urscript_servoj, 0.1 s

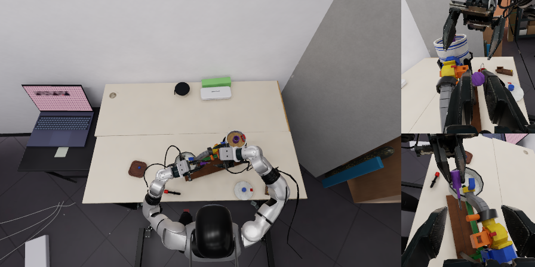R joints -98 -60 51 8 53 34 66, 311 -22 280, 12 82 -56, 96 4 27, 69. L joints -41 45 5 -25 -51 46 -46, 285 35 268, 30 -95 -4, -94 -29 -16, 13. Camera 20 39 1116, 44 0 -90, -2 -100 -1
servoj([-1.7179, -1.0524, 0.8930, 0.1321, 0.9218, 0.5979, 1.1545]) # right
rq_move(41) # right
servoj([-0.7154, 0.7838, 0.0937, -0.4401, -0.8940, 0.8008, -0.8112]) # left
rq_move(214) # left

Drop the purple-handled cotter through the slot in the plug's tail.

servoj([-1.7869, -1.0055, 0.9109, 0.2698, 0.9093, 0.6648, 1.1714]) # right
rq_move(36) # right
servoj([-0.8072, 0.7895, 0.0656, -0.3328, -0.9088, 0.8557, -0.8150]) # left
rq_move(253) # left
